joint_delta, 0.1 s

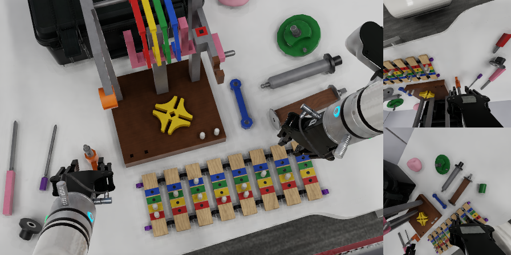R joints 23 98 -130 -88 44 62 92, 302 -147 70, 17 24 -96, -69 -67 -29, 24. L joints -1 -112 132 87 13 -39 135, 355 165 53, 63 -12 -77, 18 98 0, 35. Camera 110 69 822, 32 -9 -94, -27 -96 0

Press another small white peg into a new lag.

R485535536513487508564501 L492508511500506496485501
